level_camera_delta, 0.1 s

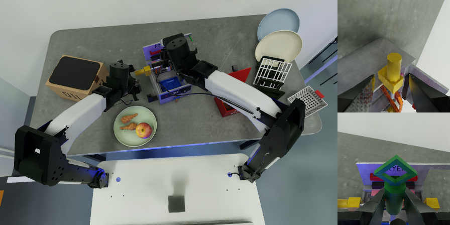R -9 544 479, -31 48 82, 94 0 35, 22. L -151 651 443, 18 63 75, -27 -70 66, 42. Camera 801, -1 92 38, 100 2 0

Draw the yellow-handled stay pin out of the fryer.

R495502515501500501478 L503510517501500500499
